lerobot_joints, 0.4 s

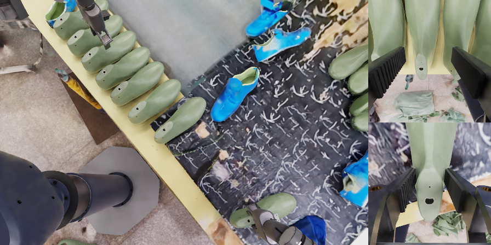R joints -58 56 90 -101 39 132 30, 459 -473 72, -1 0 -100, -37 -93 1, 40. L joints -145 -62 146 -106 -68 114 -66, 455 342 144, -9 0 -100, 0 -100 0, 61. Camera 366 -218 1060, 13 15 -98, 76 -64 0
{"right_j1.pos": -58.3, "right_j2.pos": 55.5, "right_j3.pos": 90.4, "right_j4.pos": -101.4, "right_j5.pos": 39.3, "right_j6.pos": 131.5, "right_j7.pos": 30.0, "right_grip.pos": 54, "left_j1.pos": -145.1, "left_j2.pos": -61.8, "left_j3.pos": 146.1, "left_j4.pos": -106.5, "left_j5.pos": -68.4, "left_j6.pos": 113.8, "left_j7.pos": -65.8, "left_grip.pos": 82}

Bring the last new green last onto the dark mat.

{"right_j1.pos": -56.4, "right_j2.pos": 55.6, "right_j3.pos": 90.5, "right_j4.pos": -101.6, "right_j5.pos": 39.7, "right_j6.pos": 133.7, "right_j7.pos": 30.3, "right_grip.pos": 0, "left_j1.pos": -145.1, "left_j2.pos": -61.8, "left_j3.pos": 146.1, "left_j4.pos": -106.5, "left_j5.pos": -68.4, "left_j6.pos": 113.8, "left_j7.pos": -65.8, "left_grip.pos": 83}
